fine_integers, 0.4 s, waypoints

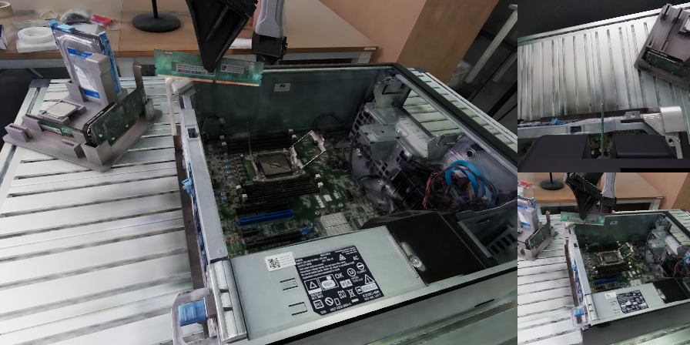R 406 12 239, 36 -38 -85, -88 -45 -17, 0. Camera 723 143 398, -69 -11 -71, -27 96 11
40594,1231,23882,24361,-15723,8011,17

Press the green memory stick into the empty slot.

40208,7904,23259,25330,-15005,7455,0
